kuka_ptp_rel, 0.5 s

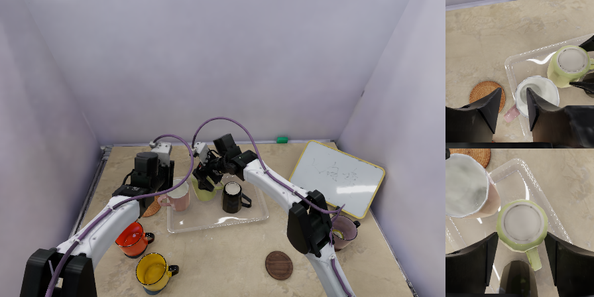R joints 33 139 129 -34 -24 -23, 485 82 109, 31 70 -65, 92 -40 1, 71. L joints -13 92 66 -7 -3 0, 455 216 161, 83 -12 -55, -17 -99 -3, 37. Camera -50 45 837, 69 -4 -73, -5 -100 1

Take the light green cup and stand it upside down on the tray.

R: PTP_REL {A1 -1.85, A2 -6.77, A3 -17.18, A4 16.50, A5 -4.12, A6 1.79}
R: GRIP(30.0)
